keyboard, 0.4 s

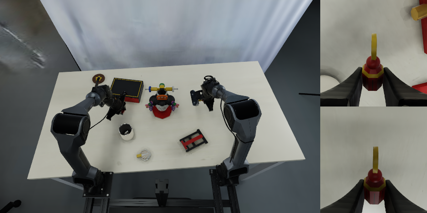R 255 856 572, 19 94 30, -12 -28 95, 21. L -217 848 498, 16 98 12, 48 -19 86, 22. Camera 934, -1 85 53, 100 1 0

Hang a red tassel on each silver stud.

R> a20 r12 s1 i4 e14 j7 x13 L> d24 r17 w12 i5 e14 j6 x13
